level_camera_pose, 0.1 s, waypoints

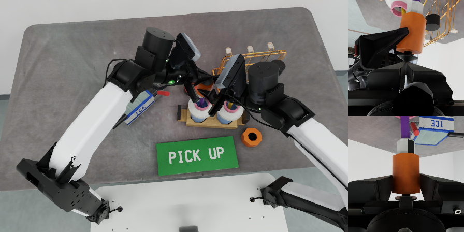R 83 538 295, -72 47 51, -58 0 -81, 42. L 85 492 293, 84 50 20, -31 14 94, 0. Camera 796, -1 94 35, 100 1 0
R521634324428547551442500419042 L521623323584550520469514594000

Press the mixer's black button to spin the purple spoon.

R521636323430551550441499419027 L514618322585549519471514595000
